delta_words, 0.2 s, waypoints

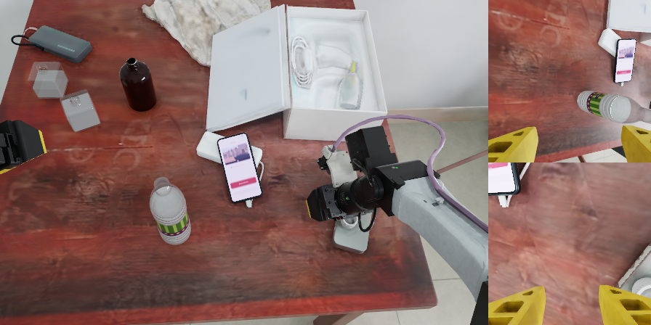R 187 726 335, -31 92 25, 93 23 30, 38. L -315 523 318, 38 80 47, 87 -48 12, 59. Camera 830, 3 86 51, 100 -4 0

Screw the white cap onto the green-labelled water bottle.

R right 56 down 15 away 5 tipnear 11 ccw 5 tipright 17 open 21 L right 2 up 4 near 3 tipaway 1 cw 1 close 1
